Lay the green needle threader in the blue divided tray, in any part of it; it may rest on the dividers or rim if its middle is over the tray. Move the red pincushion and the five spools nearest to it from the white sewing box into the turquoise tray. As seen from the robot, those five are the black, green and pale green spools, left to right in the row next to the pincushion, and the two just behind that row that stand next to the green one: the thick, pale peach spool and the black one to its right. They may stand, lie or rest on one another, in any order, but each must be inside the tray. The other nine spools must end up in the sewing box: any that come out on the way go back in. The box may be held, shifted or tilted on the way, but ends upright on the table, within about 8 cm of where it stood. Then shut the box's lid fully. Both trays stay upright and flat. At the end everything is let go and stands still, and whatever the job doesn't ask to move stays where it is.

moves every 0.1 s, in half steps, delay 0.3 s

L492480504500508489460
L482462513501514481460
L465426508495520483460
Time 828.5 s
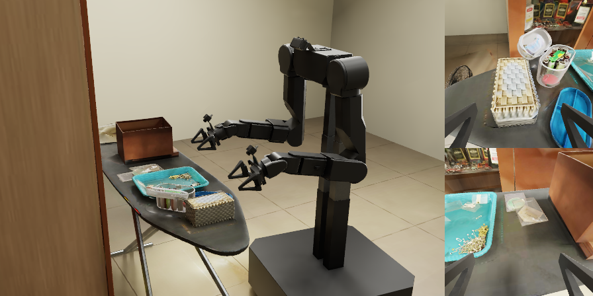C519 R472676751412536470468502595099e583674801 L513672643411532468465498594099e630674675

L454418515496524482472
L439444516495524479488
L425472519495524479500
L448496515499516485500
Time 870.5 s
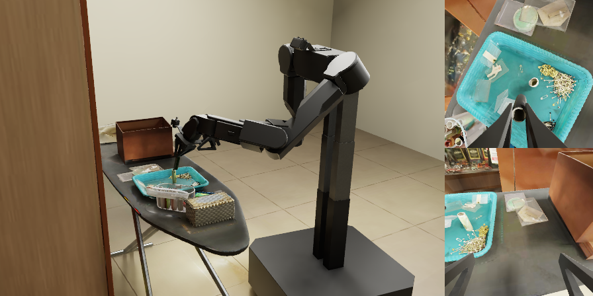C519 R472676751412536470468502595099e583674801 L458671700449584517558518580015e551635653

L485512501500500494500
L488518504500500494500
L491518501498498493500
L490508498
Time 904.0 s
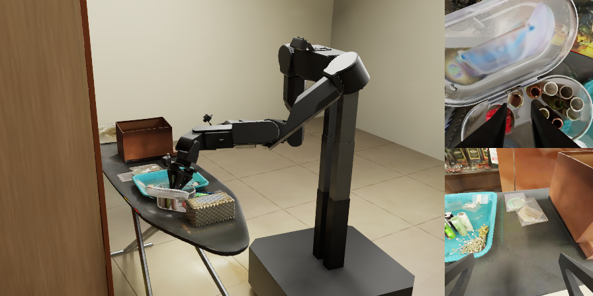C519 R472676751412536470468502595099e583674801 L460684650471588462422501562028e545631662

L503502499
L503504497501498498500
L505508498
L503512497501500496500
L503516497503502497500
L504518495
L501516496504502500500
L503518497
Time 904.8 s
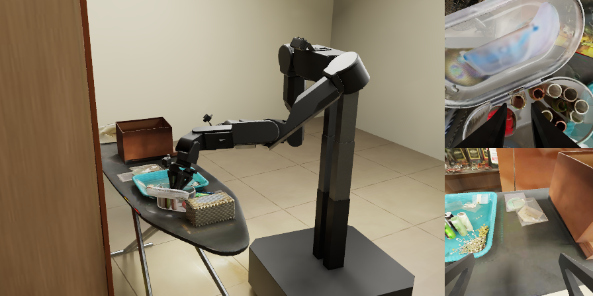C519 R472676751412536470468502595099e583674801 L460685649472588462421502562028e545631662

L501516496503502499500
L500518496
L501512496503500499495
L503506497503500499495
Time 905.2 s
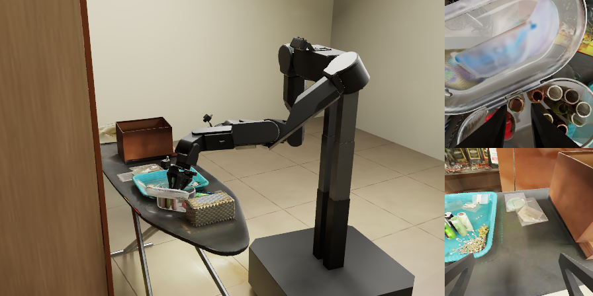C519 R472676751412536470468502595099e583674801 L459687649471588464423500563028e545631662

L500500500500500500492
L501502503500500500492
L500502504502502501492
L499502502502502501494
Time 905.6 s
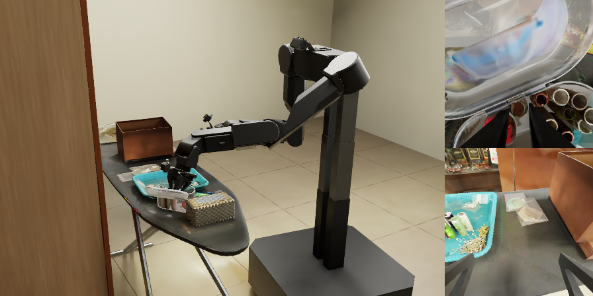C519 R472676751412536470468502595099e583674801 L460689648471589464423501564022e545631662

L501502503500500500495e500496496
L502504501500500500495
L501502496498502499506
L502502494
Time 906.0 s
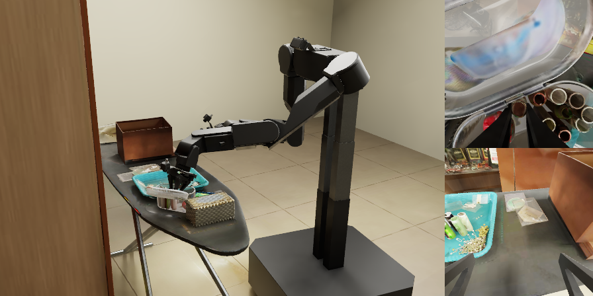C519 R472676751412536470468502595099e583674801 L459688649470589465423499564016e545631662

L502502494
hold
hold
hold
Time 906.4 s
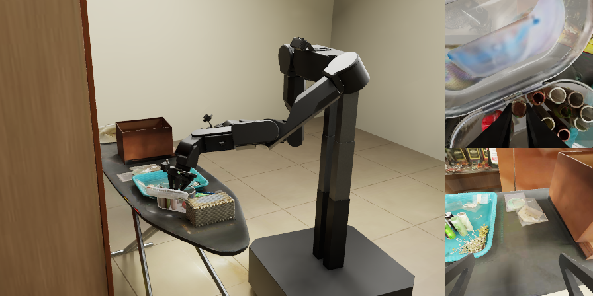C519 R472676751412536470468502595099e583674801 L459689649470589465423499564016e544631662

hold
hold
L501486503
L501470503
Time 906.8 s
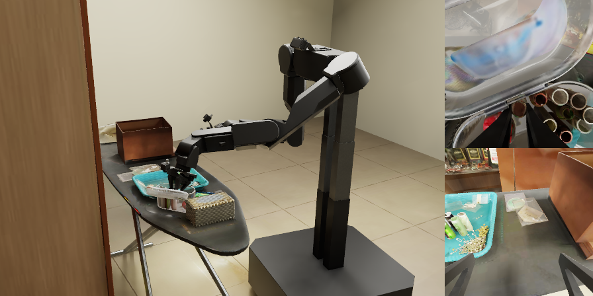C519 R472676751412536470468502595099e583674801 L459689648470589465423500564016e545631661

L497450503496508505500
L500440506495514509500
L502434507493520512500
L507438511493526514500
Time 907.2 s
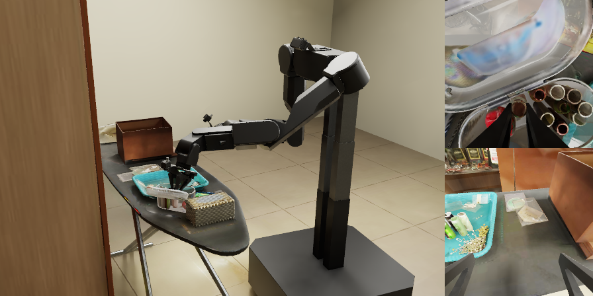C519 R472676751412536470468502595099e583674801 L460685649471589466423500564016e545630659

L508436512494528515500
L508430512494528515500
L509440527493530514500
L510456547494532511500
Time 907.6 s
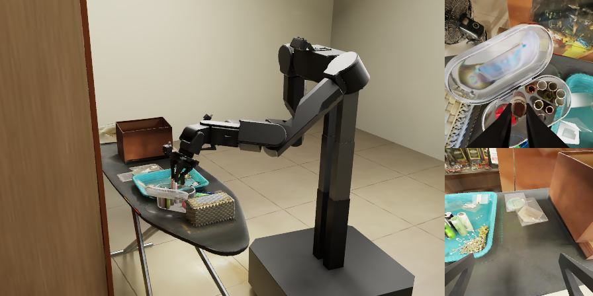C519 R472676751412536470468502595099e583674801 L461672649460586467433497574016e550631650

L515486569498530506500
L516504578497526501500
L516516572498520499500
L513514573498520499500
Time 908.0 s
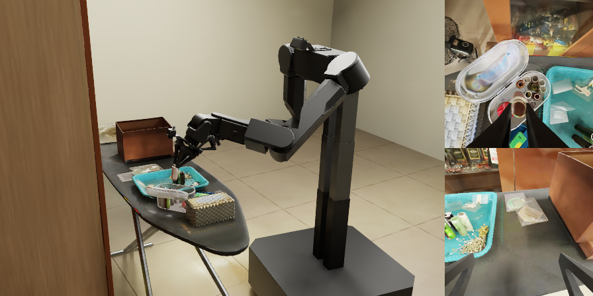C519 R472676751412536470468502595099e583674801 L462660654447581474449495586016e555631642

L514512578498524499500
L511510579500524500500
L511510585500522500500
L512512588500524500500
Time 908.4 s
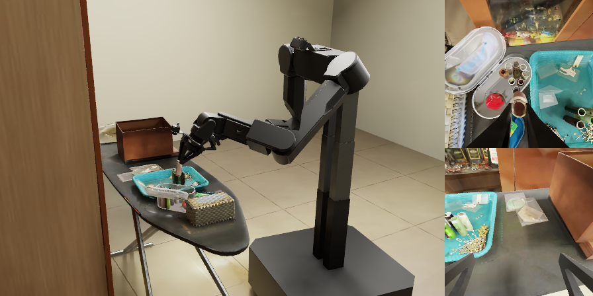C519 R472676751412536470468502595099e583674801 L465662666444581480462497593016e557634643

L511510585500524500500
L514512582500522500500
L514510584500524500500
L514510584500522500500
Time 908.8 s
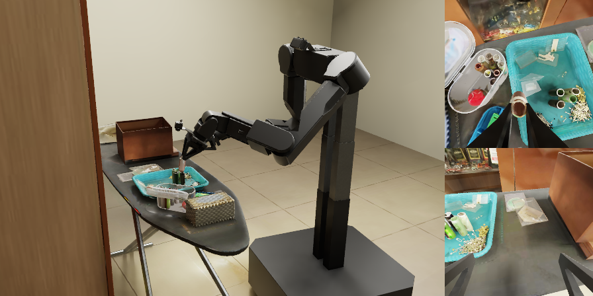C519 R472676751412536470468502595099e583674801 L466663680442580488477498597016e556635646

L513522581501522498500
L511534581500526494500
L511538564501520492500
L503554537500512487500
